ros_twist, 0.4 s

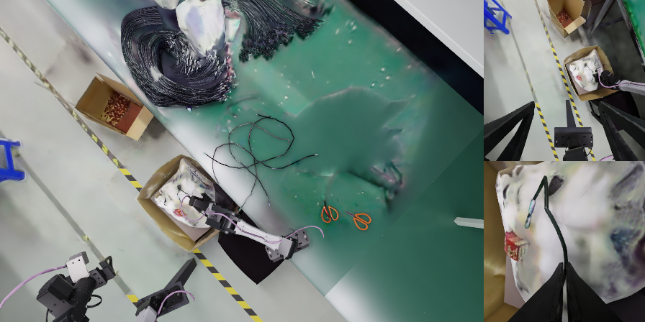R 369 46 -324, 36 35 -86, 41 -89 -19, 4. L 267 354 300, 45 -1 -89, 0 -100 1, 90. Camera 283 -208 1235, 12 -5 -99, -40 -92 0

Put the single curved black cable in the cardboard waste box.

right_twist: {linear: {x: -0.001, y: -0.001, z: -0.001}, angular: {x: 0.00, y: 0.00, z: 0.00}}
right_gripper: {position: 0.000}
left_twist: {linear: {x: 0.000, y: 0.000, z: 0.000}, angular: {x: 0.00, y: 0.00, z: 0.00}}
left_gripper: {position: 0.090}
